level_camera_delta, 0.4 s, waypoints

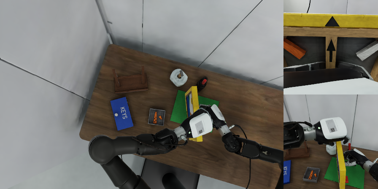R 263 1074 59, -98 21 -6, -6 0 100, 17, tips -54 133 169, -50 169 165, -38 120 98, -57 127 97, -78 130 93. L 248 923 40, 16 95 25, 99 -17 1, 40, tips 63 121 172, 59 182 165, 42 123 105, 60 125 99, 80 126 100. Camera 1218, 0 99 15, 100 0 0

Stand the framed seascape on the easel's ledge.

R499496501501500501483t500500500i500500500 L506558516500499497507t500500500i500499500m500500500
